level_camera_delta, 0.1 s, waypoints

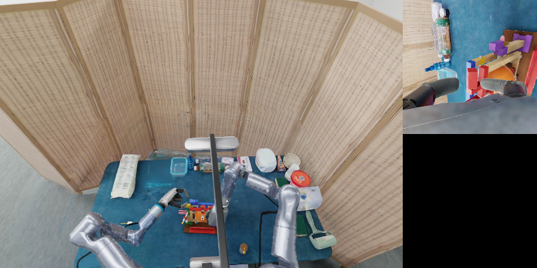R 75 986 434, 4 72 69, -1 69 -72, 28, tips -12 99 119, -23 129 134, -28 81 85, -45 83 78, -63 85 72. L -70 1002 487, 96 26 -5, 5 3 100, 25, tips -5 93 119, 14 120 146, 16 84 79, 34 90 74, 51 88 66. Camera 1247, 0 72 69, 100 0 0

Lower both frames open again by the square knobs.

R494501499500500501498t500500500i500500500l500500500 L500500500500499501505t500500499i500499500
